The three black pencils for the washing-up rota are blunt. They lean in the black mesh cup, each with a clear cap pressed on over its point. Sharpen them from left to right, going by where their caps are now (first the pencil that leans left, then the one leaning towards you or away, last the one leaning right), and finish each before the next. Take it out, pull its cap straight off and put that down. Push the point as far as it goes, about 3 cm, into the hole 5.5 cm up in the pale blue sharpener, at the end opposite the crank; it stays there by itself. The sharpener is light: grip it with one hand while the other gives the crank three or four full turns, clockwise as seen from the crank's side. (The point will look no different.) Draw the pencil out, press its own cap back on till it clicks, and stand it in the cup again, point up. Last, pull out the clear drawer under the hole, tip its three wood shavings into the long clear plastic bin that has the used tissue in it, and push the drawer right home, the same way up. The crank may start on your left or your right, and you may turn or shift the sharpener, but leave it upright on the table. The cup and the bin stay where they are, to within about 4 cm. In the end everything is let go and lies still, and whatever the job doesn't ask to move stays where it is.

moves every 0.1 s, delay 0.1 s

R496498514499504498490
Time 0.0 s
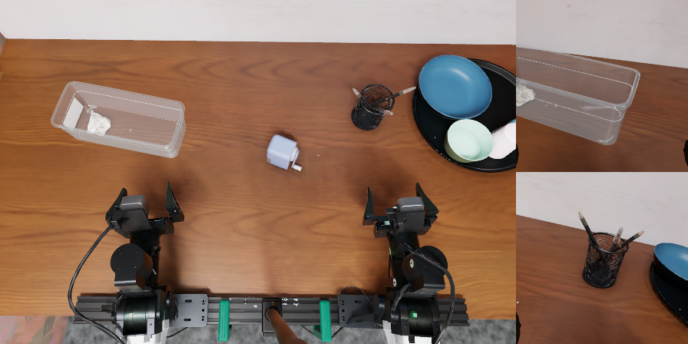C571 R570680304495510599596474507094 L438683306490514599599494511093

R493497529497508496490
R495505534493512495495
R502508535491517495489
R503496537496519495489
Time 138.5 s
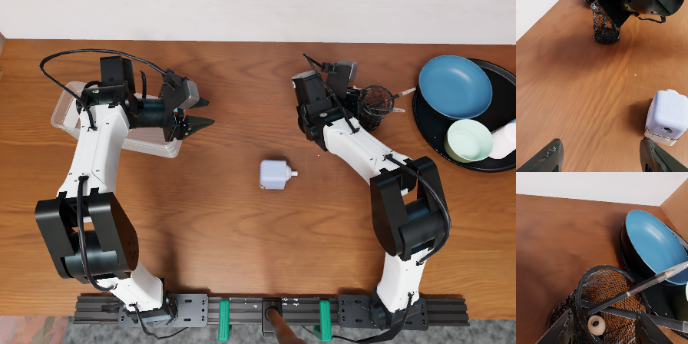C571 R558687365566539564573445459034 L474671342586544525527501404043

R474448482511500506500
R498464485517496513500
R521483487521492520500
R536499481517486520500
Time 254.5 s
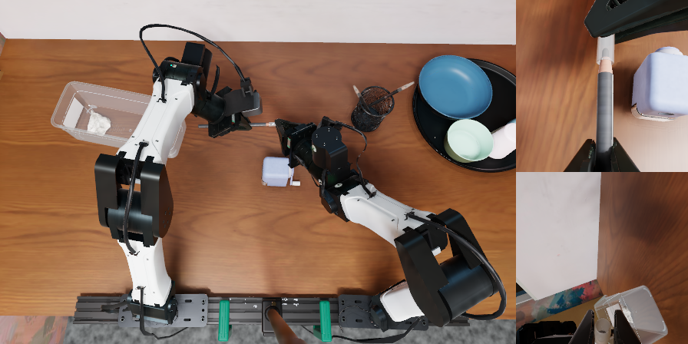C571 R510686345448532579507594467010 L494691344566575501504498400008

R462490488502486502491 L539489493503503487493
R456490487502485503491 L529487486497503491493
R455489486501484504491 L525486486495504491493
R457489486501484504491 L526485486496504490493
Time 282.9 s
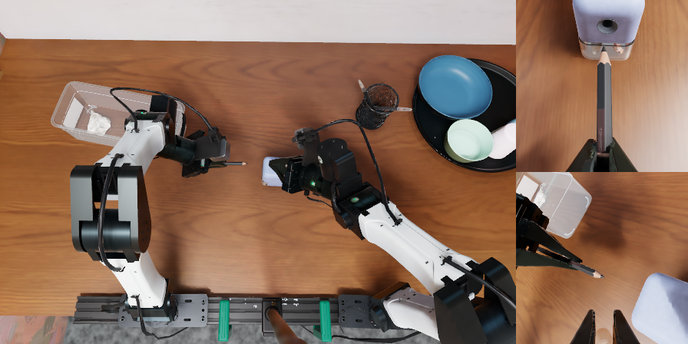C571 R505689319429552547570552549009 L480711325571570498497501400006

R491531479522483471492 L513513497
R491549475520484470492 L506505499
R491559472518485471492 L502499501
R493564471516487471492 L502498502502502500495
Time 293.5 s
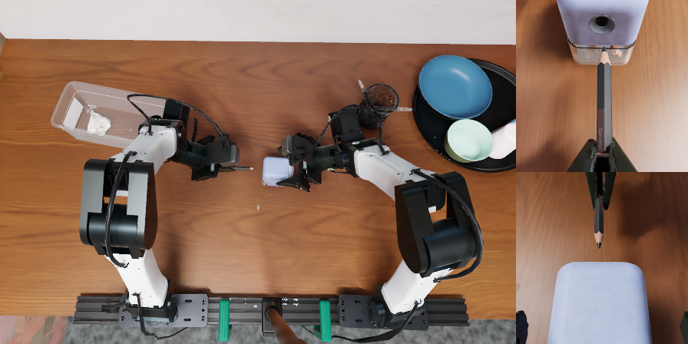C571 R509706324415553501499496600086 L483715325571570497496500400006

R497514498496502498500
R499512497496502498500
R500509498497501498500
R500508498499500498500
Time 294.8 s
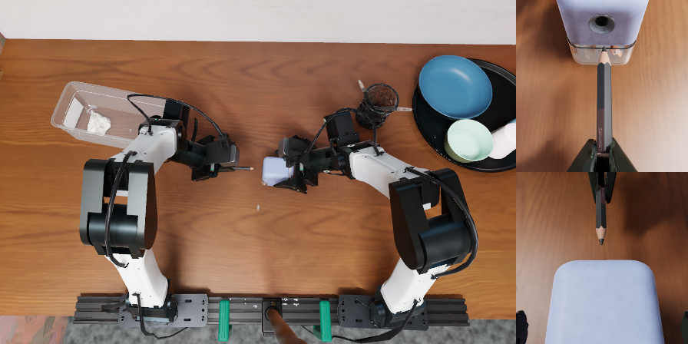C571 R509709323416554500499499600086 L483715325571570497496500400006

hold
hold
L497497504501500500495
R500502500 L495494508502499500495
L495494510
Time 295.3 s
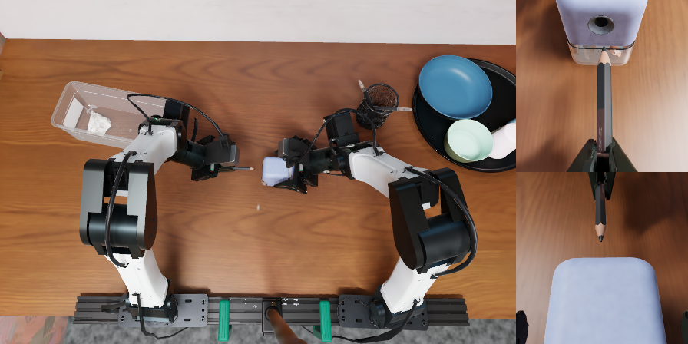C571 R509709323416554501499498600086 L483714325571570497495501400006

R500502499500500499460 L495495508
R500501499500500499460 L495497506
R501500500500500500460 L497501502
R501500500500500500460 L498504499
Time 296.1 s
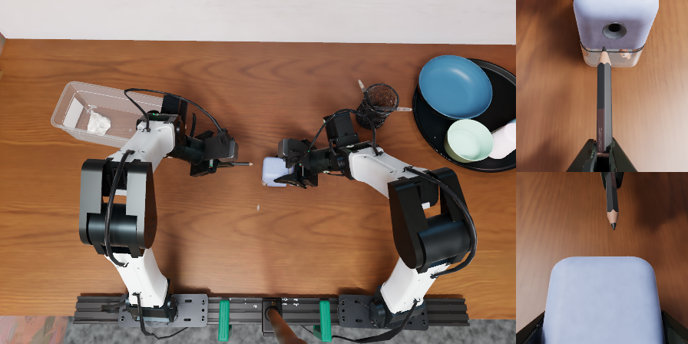C571 R509709323416555501500498600057 L483713327571570498495502400006

L501508492
L500506494
L500506494
L500506494
L500506494
L500506494
L500506494
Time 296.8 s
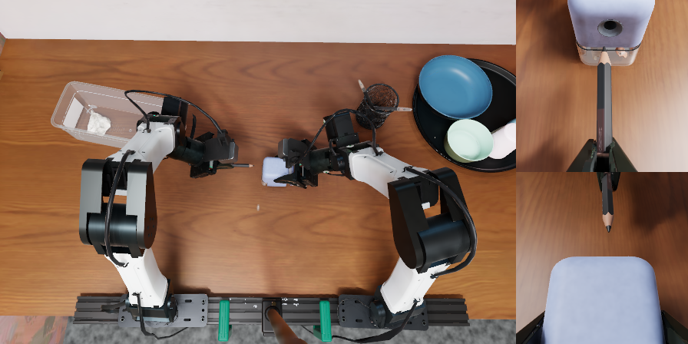C571 R509709323416555501500498600057 L483713326571570497495501400006

L500504495
L500502498
hold
hold
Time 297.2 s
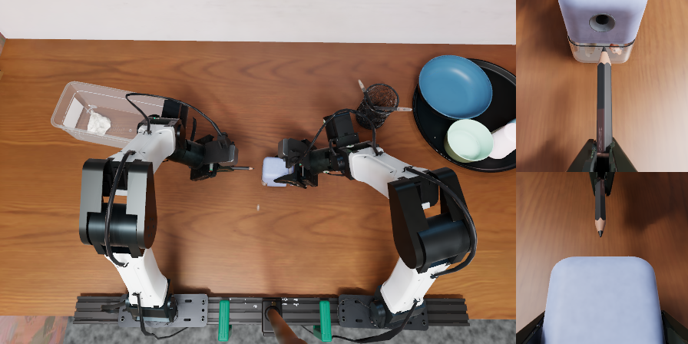C571 R509709323416555501500498600057 L482714325571570497495500400006

hold
L511501501
L522501501499500501495
L523501498497499501495
L517501497495499501495
L510502498496498501495
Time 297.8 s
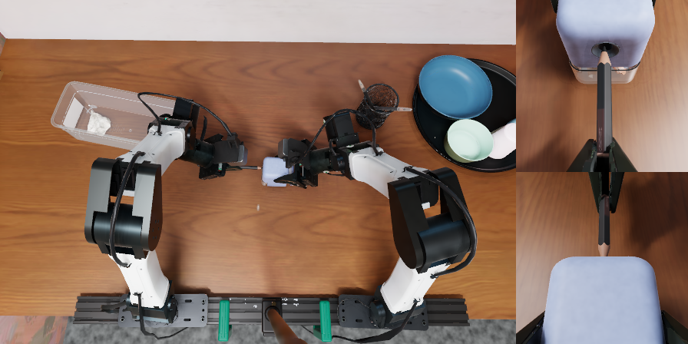C571 R509709323416555501500498600057 L488715325571571496493501400006

L511501499497498501495
L514498499498499499495
L516497498497499498495
R498500500499501500490 L519495498498500496495
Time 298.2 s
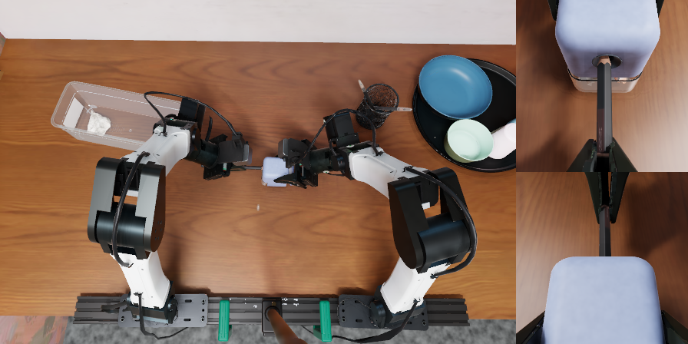C571 R509709324416555501500498600057 L490715325570571496495500400006

R496500500 L524493497498501495495
R493500499 L526491496497501494495
R493501499 L523491497497500494495
R492500498 L525490497498501493495
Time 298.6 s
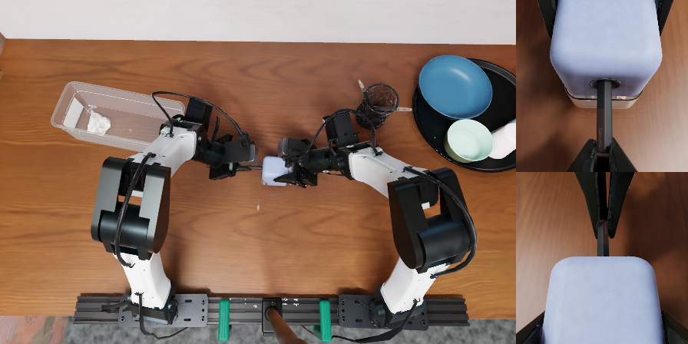C571 R508709324416555502501497600057 L495715326571571497495501400006

R492501497 L521490495497501494495
R493501497 L516490495497501494495
R497501498 L515493496498501496495
R500501498498499500490 L514496496499501498495
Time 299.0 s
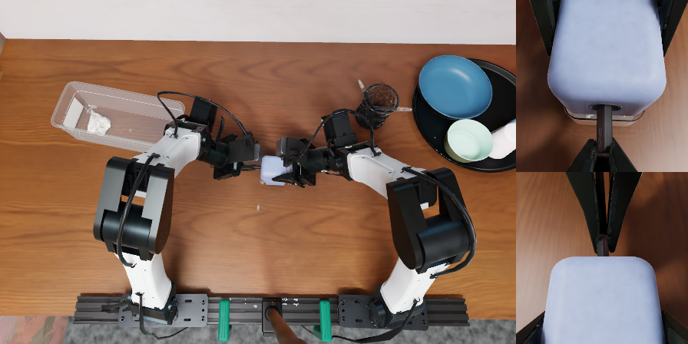C571 R508709324416555502501498600057 L496715326571571496496499400006

R502501498 L513498496500502500495
R502501498 L512497496
R501501499499500500490 L512497496499501499495
R498500499500499500490 L511496496500502499495
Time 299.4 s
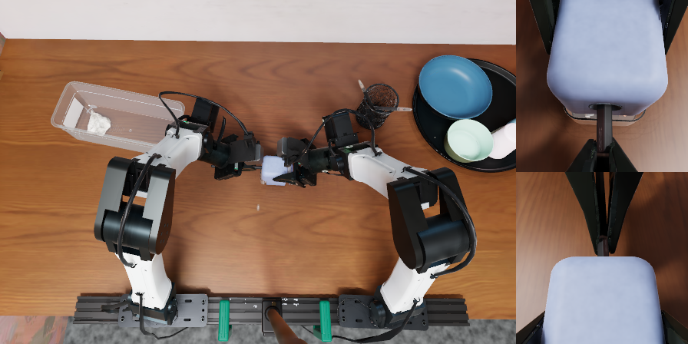C571 R508709324416555502501498600057 L496715326570571496496499400006

R495500497 L511496496501503499495
R495500497500498500490 L511496497501503499495
R495500497 L511496497501503499495
R495500497 L511496497501503499495
R495500497 L511496497501503499495
R495500497 L511496497501503499495
R495500497 L511496497501503499495
R495500497 L511496497501503499495
R495500498 L511496497501503499495
R495500497 L511496497501503499495
R498495503500499501490 L505493503502502498495
R502491508501499502490 L499491509502502497495
R501491508501499502528 L500491509502502497540
R500491508502500503528 L501491509503502496540
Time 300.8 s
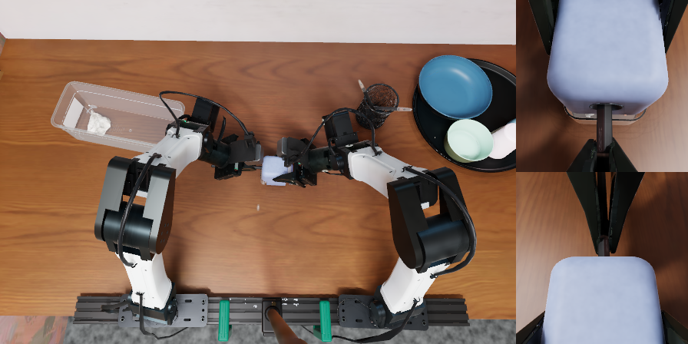C571 R508709324417555501500499600061 L497715326570571495494499400020

R500491508502500503523 L502491507503501497540
R501490508502500503500 L501492507502500497540
R501490509502500503500 L500492506501499498531
R501490509502501503500 L500492506501499498512
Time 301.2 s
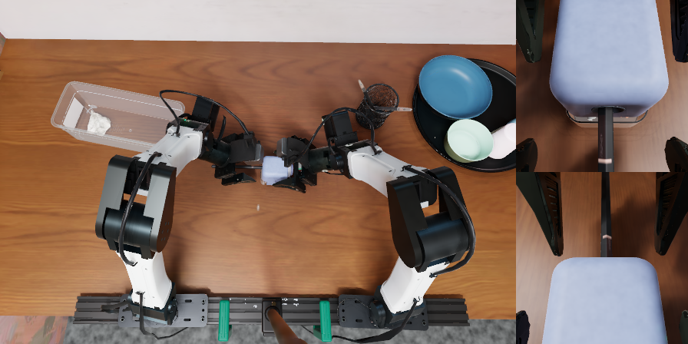C571 R508710324416555500499499600084 L497715326571570495493500400083

R501490509502501502500 L500493506
R501491509 L500493506
R501490509502501502500 L500493506
R501490509502501502500 L500493506
R501490509502501502500 L500493506
R510478509503501503500 L500493506
R519466509505501503500 L500494505
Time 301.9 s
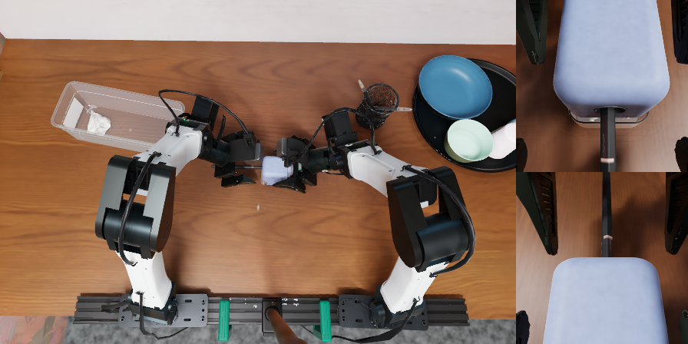C571 R508709323417555499499501600084 L497714327572570496493501400083

R525455510508501503500 L500496503
R521453514512501504500 L500497502
R523451514513500506487 L500497502
R528454508510500507487 L500498501
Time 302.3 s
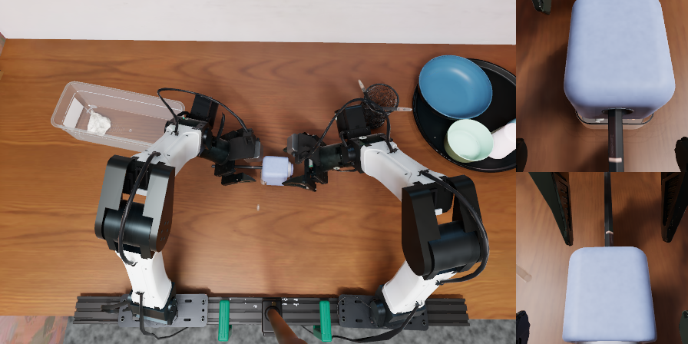C571 R515701323416555499500501600078 L497714327572569496493502400083

R528458508509501507494 L500498501
R530452509511501509476 L512488501502500498500
R533448507511501511477 L525478501504501496500
R531470505508501510465 L530476501504501495500
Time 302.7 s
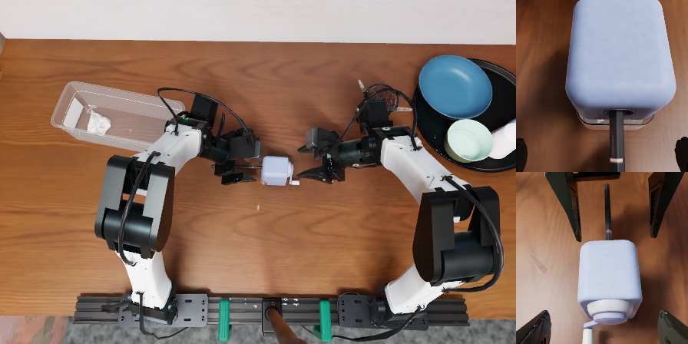C571 R525693322413550500502504600049 L498713328572569497494502400083

R525495503507500507475 L532476499503501494500
R516508500504499505489 L525478499502500495500
R511509500502499503483 L525479498501500495500
R507504500501500502484 L529479498502501495500
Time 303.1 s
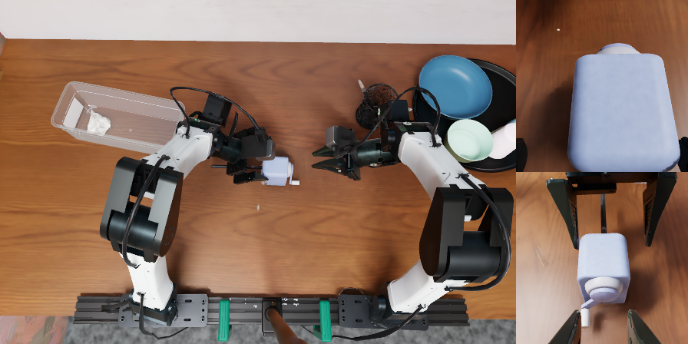C571 R530693323411546501501499600015 L506711327575566496493502400083

R506498500501501503494 L524476500503501495500
R506496501500502503500 L516475502504500496500
R506497501500502502500 L507485500503500498500
R505498501 L505493498502500499500
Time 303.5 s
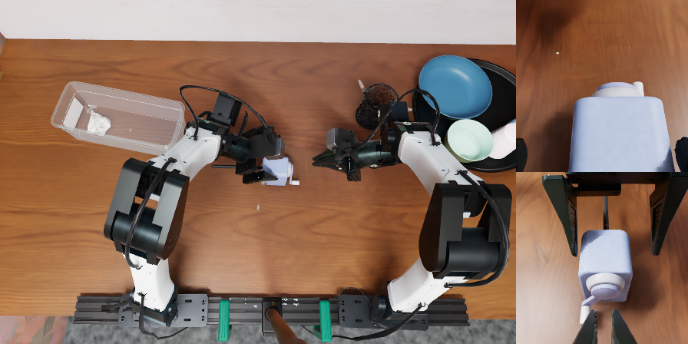C571 R530693323411545501500498600007 L511708327577564496493503400083

R504499501 L503499496501501500500
R504500501 L503502494500501501500
R504500500500502500500 L502505493
R504500500 L501507492499501502500
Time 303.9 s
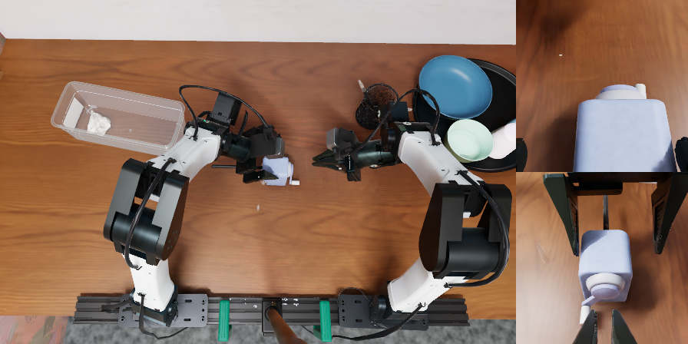C571 R530693323411545501500498600007 L511708328577564497493503400083

R503500500 L501510491498501502500
R503501500 L500513490497501503500
R504501500500501500500 L499515489497501503500
R504501499 L500515489497501503500
R504501499 L500514490497501503500
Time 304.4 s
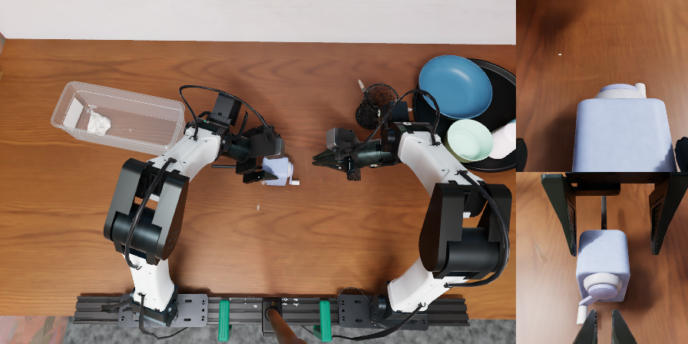C571 R530693323411545501500497600007 L511709327577564496493502400083

R504501500 L500513491498501503500
R504501499 L500512491498501503500
R504501499 L500511491498501503500
R504501499 L500511491498501503500
R504501500 L500511491498501503500
R504501500 L500511491498501503500
R504501499 L500511491498501503500
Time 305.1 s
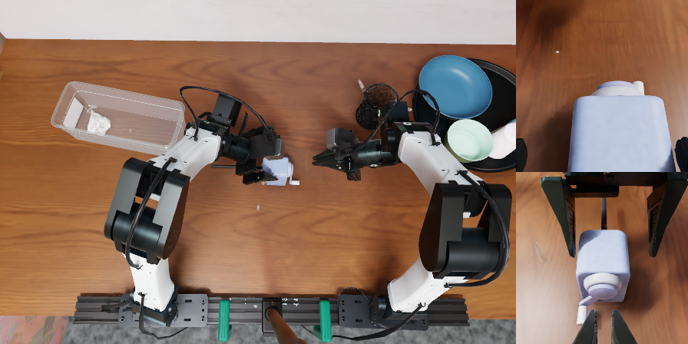C571 R530693323411545501500497600007 L511709327577564496493502400083

R503500499 L501509493
R503500499 L500506496
R503500499 L500504498
R503501499 L500502499
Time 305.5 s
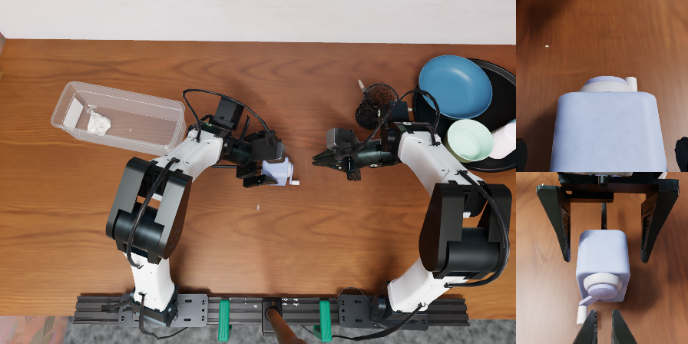C571 R530693323411545501500496600007 L511711325575565494492500400083

R503501500 L500502499
R503501499 L500502499
R503500499 L500502499
R503501499 L500501499
R503501499
R503501499
R503501499
R503501499
R503501499
R503500499
R502500500
R502500500
R502500500 L501496503501500499500
R502500500 L502492507
R503500500 L502493507502500499460
R503500500 L503492508502500499460
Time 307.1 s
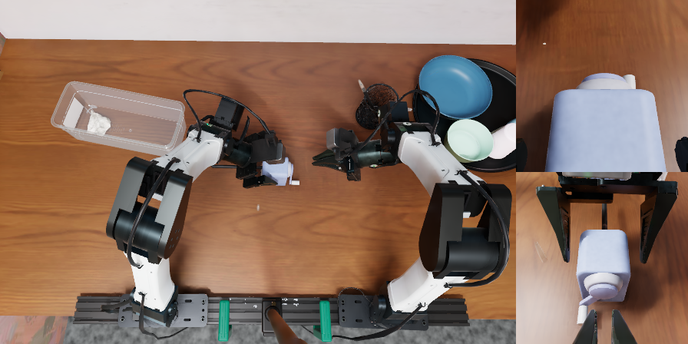C571 R530693323411545501500496600007 L511712324575566493492499400063

R502500500 L503492508503500499460
R502500500 L503492508503500499460
R502500500 L503492509503500499460
R502500500 L503492508503500499460
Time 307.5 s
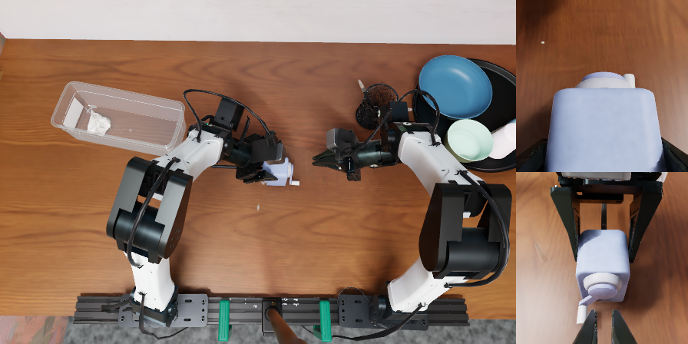C571 R530693323411545501500496600007 L511712324575566493492499400057

R502500500 L503492509503500499490
R502500500 L503492509503500499490
R502500500 L503472509505500498490
L503453509507500497490
L504442510509500496490
L506433512511500495490
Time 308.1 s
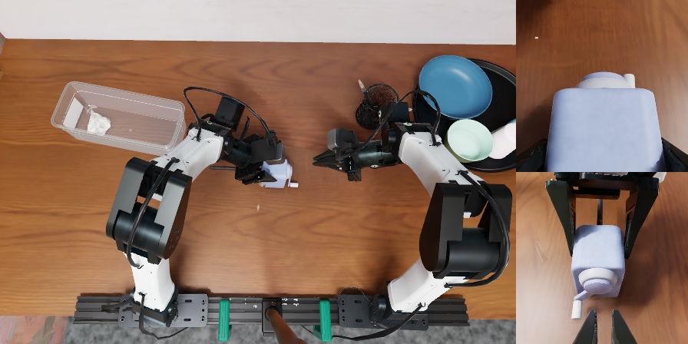C571 R531694323411545502500497600007 L510709323573568491492495400057

L506449512510500494490
L505469509507500495490
L504485506504501496490
L504489505503501497490
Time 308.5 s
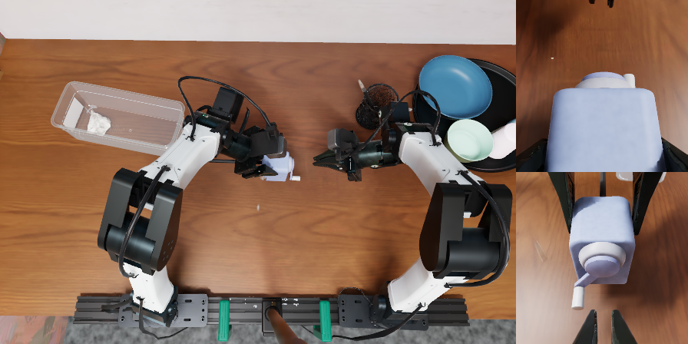C571 R531694323411545502500497600007 L510702324574567494492499400057

L504491504502500497490
L503494504502500497490
L503497503501500497490
L503500502
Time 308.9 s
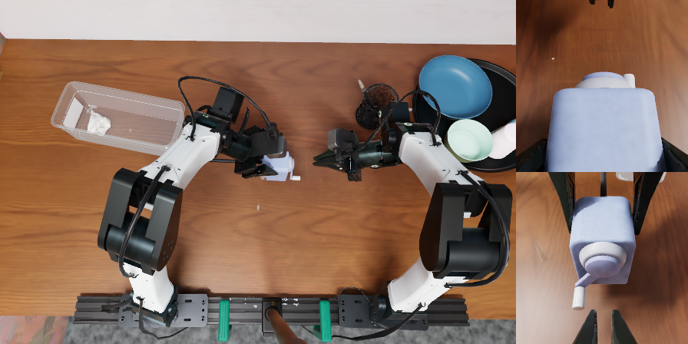C571 R531694323411545502500497600007 L510702325574567495492500400057

L502501501
L502498502
L503494502
L503493503
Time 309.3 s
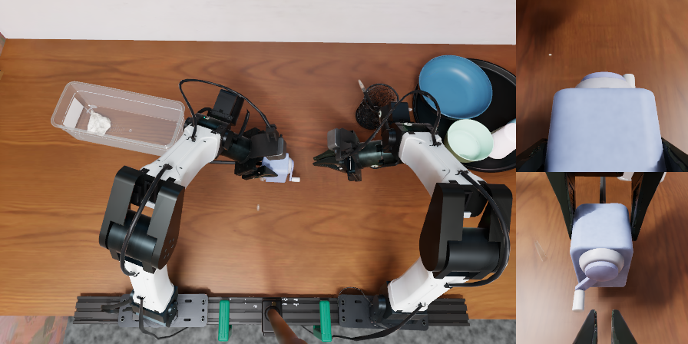C571 R531694323411545502500497600007 L510704324574567494492499400057

L503493503
L503493503
L503493503
L503493503
L503493502
L502493501
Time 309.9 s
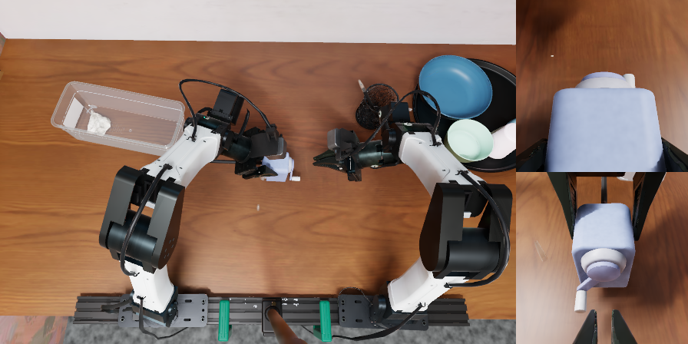C571 R531694323411545502500497600007 L510704325574567495492500400057

L502494501
L502494501
L502494501
L502494501
L502494501
L501495501
L501495501
L501496502
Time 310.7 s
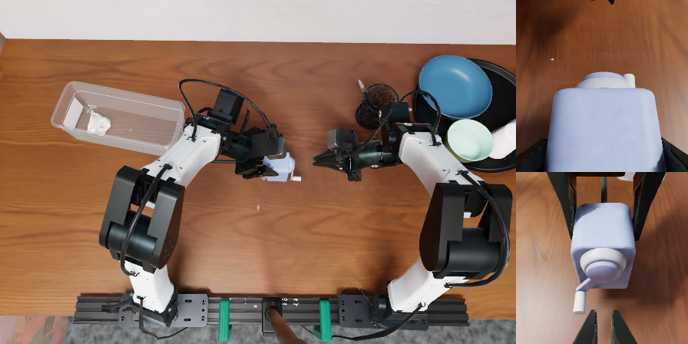C571 R531694323411545502500497600007 L511703325575566494492500400057

L500496502
L500496502
L500496502
L500496502
L500496502
L500497502
L500497502
L500497502
R499509511499504502500 L500497502
R497519522498507505500 L500497502
R497519519496507505500 L500497502
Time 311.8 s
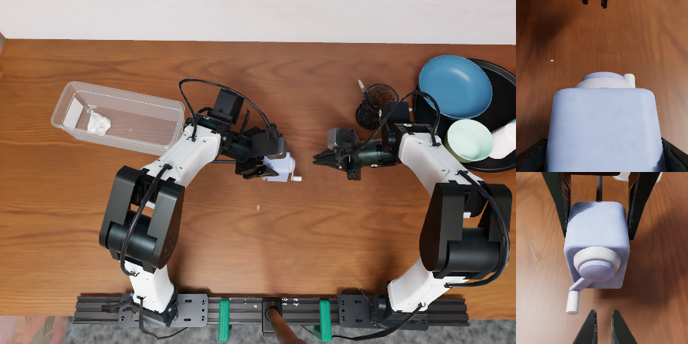C571 R531694327411544507503490599007 L511703325575566494492500400057

R495527514490506506500 L500497502
R493529514491505505500 L500497501
R492529514491505505500 L501497501
R493522506491503504500 L501497501
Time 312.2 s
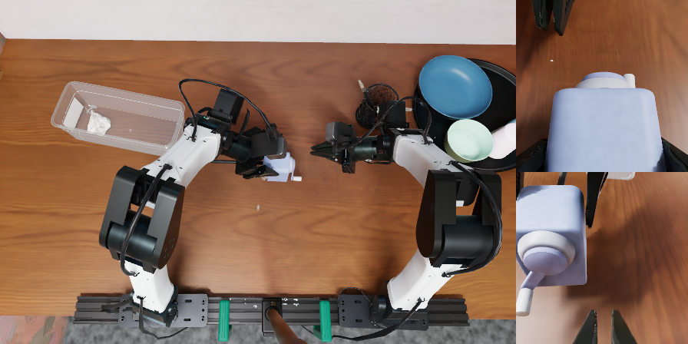C571 R531702334410541513510492599007 L511703325575566494492500400057

R490518498490500503500 L501497501
R487517494492498503500 L500497502
R485517494494497502500 L500497502
R484516493494496502500 L501497502
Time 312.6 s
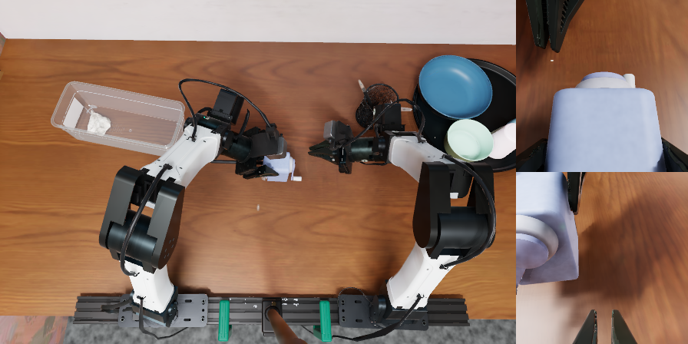C571 R529705334409541511512499599007 L511703325575566494492500400057

R486515493494496502500 L501497501
R487515494495496502500 L501497501
R488513495496497502500 L500497501
R489509496497497502500 L500497502
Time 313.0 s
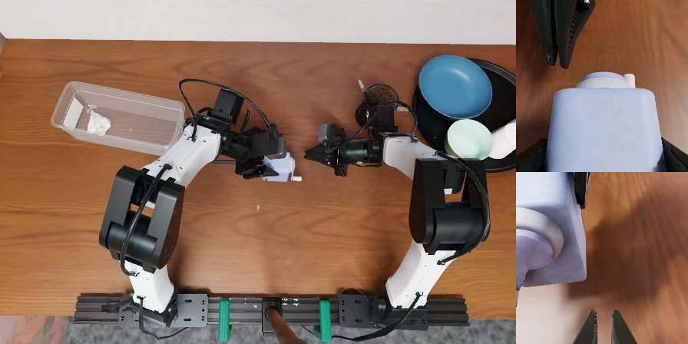C571 R527708333409541508510502599007 L511703325575566494492500400057

R490507496497497502500 L500497502
R492509497498497501500 L501497501
R494511498499497499500 L501497501
R494511498 L501497501
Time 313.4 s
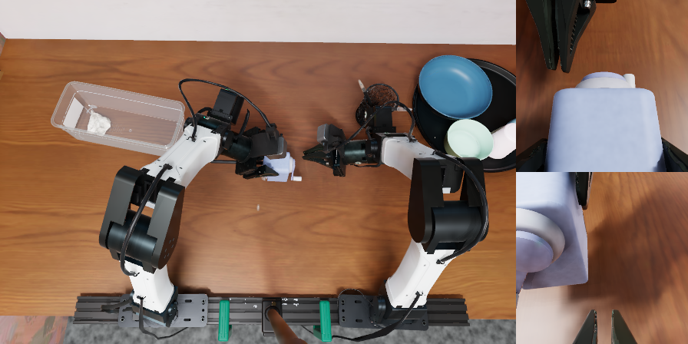C571 R527708332409541508510502600007 L511703325575566494492500400057

R494509498 L500497501
R494509499 L500497502
R494509499 L500497501
R494509499 L501497501
R494509499 L501497501
R494509499 L500497501
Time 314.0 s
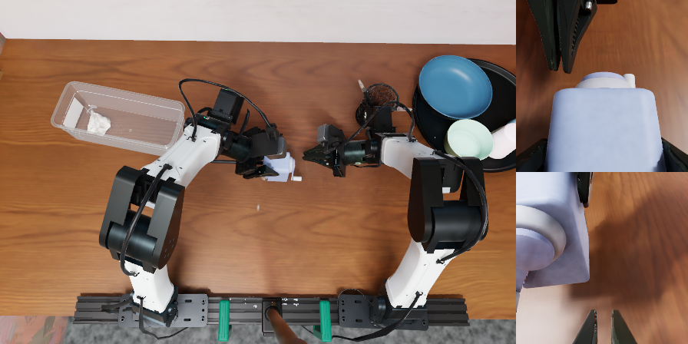C571 R526709332409541507509503600007 L511703325575566494492500400057

R495507500 L500497502
R497502502 L500497501
R499499504 L501497501
R499498504 L501497501
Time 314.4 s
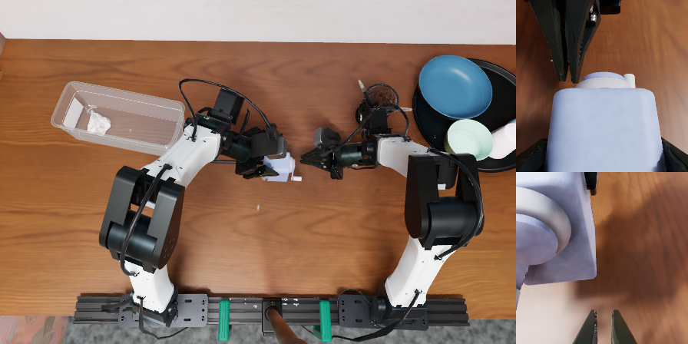C571 R525711331409542505507504600007 L511703325575566494492500400057

R499498504 L500497501
R499498504 L500497502
R499498504 L500497501
R499498504 L501497501
R499498503 L501497501
R499499502 L500497501
L500497502
L500497501
L501497501
L501497501
L500497501
L500497502
L500497501
L500497501
R493506488497498500500 L501497501
R486512476494496500500 L501497501
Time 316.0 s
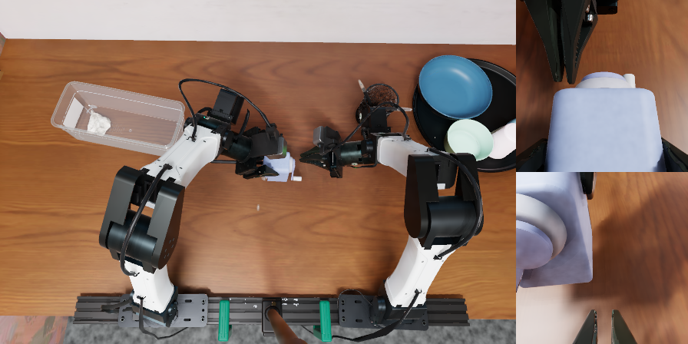C571 R525710331409542505507503600007 L511703325575566494492500400057

R485515472493495500500 L500497501
R491511465492497500500 L500497502
R497503463493498500500 L500497501
R499492462496499500500 L501497501
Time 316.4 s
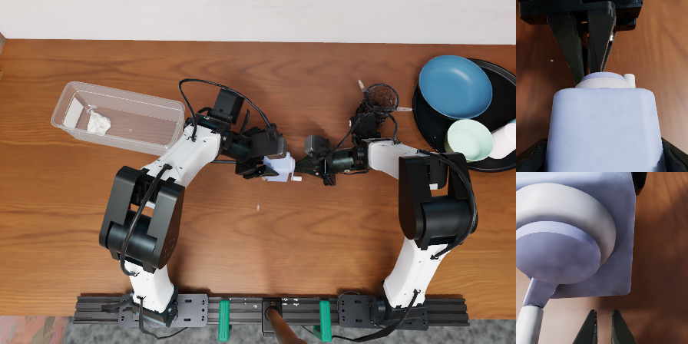C571 R521715323409542497501510600007 L511703325575566494492500400057

R499478467502499500500 L501497501
R499463472508499501500 L500497501
R499457474512499502500 L500497502
R499454482514499502500 L500497502
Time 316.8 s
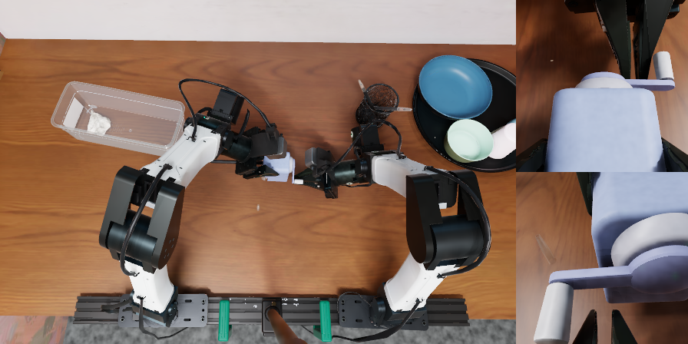C571 R520706315409542499500502600007 L511703325575566494492500400057

R500455489515500503500 L501497501
R502465506512501503500 L500498502
R502468516509501505500 L498501503501499503490
R503475521507501505500 L498501504501499503490
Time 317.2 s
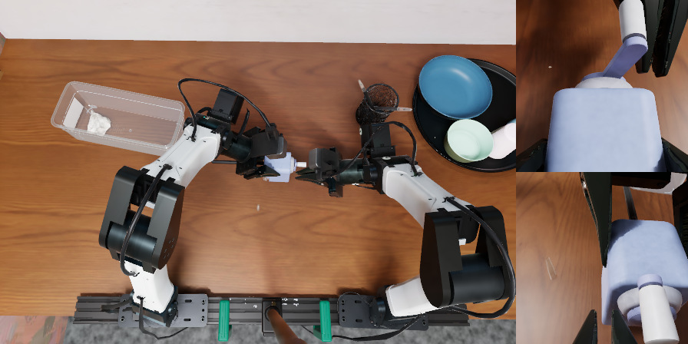C571 R520695316409542506500488599007 L511702324577564493491499400057

R504477529507502504500 L498500503
R506481533506503503500 L498501503
R507486527504503502500 L498501502
R507491526502503502500 L498502502
